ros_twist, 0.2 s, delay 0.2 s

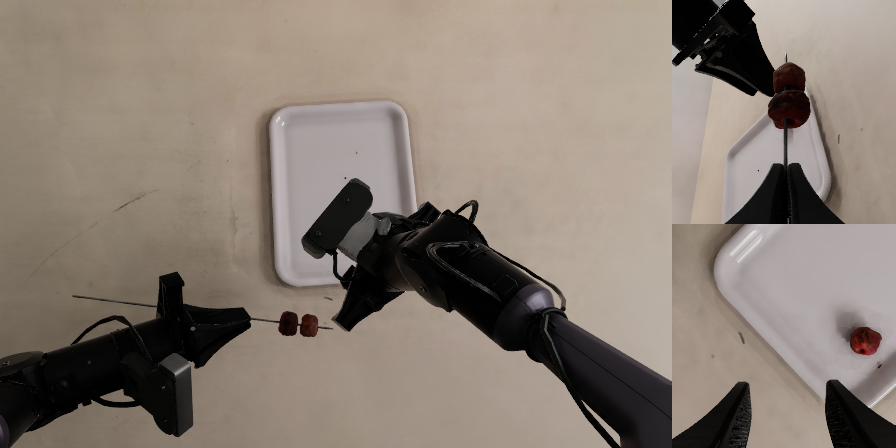R 278 -28 107, 17 23 -96, 79 -61 -1, 39. L 210 119 134, 37 -84 -39, -64 8 -77, 2. Camera 92 8 883, 29 0 -96, 1 -100 0

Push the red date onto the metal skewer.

right_twist: {linear: {x: 0.070, y: -0.022, z: -0.080}, angular: {x: -0.10, y: 0.09, z: -0.53}}
right_gripper: {position: 0.040}
left_twist: {linear: {x: 0.000, y: 0.000, z: 0.000}, angular: {x: 0.00, y: 0.00, z: 0.00}}
left_gripper: {position: 0.000}
